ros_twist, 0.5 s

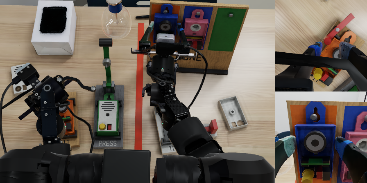R 473 -70 206, 99 -6 11, -6 -100 1, 60. L 299 252 89, 31 29 -91, 69 -72 0, 27. Camera -99 -8 1012, 42 1 -91, 2 -100 0

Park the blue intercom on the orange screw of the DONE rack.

right_twist: {linear: {x: -0.004, y: 0.001, z: -0.024}, angular: {x: 0.00, y: 0.00, z: 0.00}}
right_gripper: {position: 0.019}
left_twist: {linear: {x: 0.000, y: 0.000, z: 0.000}, angular: {x: 0.00, y: 0.00, z: 0.00}}
left_gripper: {position: 0.028}
